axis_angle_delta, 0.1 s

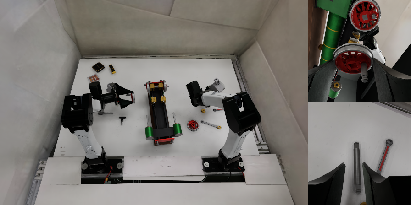R 372 -311 70, 48 -79 -38, -86 -51 -2, 32. L 348 171 128, 35 -93 -16, 37 -2 93, 66. Camera -178 44 953, 51 0 -86, -1 -100 0

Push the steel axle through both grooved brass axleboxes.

right position: -0.4 -0.2 -0.3; rotation: -0.42 0.89 0.17 1.2; gripper: 3.1
left position: -1.3 -0.5 0.3; rotation: -0.59 -0.35 -0.73 6.1; gripper: 5.1
